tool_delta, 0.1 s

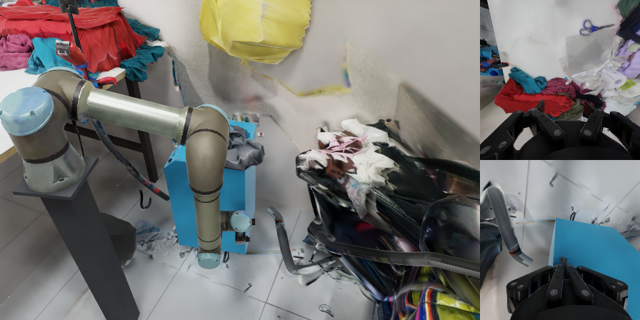R -8 1207 999, -2 78 63, -100 -1 -1, 0. L -1043 227 1158, 9 88 48, -99 1 16, 87. Camera 652, 0 65 76, 100 1 0

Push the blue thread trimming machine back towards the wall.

R492493499500500499499 L500500500500500500501
